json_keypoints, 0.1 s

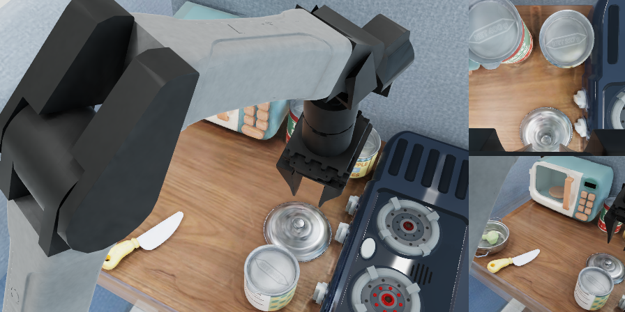R 365 -141 74, 21 0 -98, 0 -100 0, 33. Camera 18 -218 623, 52 28 -81, 47 -88 0
{"arm": {"points": [339.3, -140.9, 190.9, 364.5, -114.4, 73.5, 364.5, -167.9, 73.6]}}

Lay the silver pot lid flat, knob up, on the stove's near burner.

{"arm": {"points": [334.5, -142.4, 179.4, 350.1, -114.1, 60.7, 350.5, -168.5, 60.3]}}
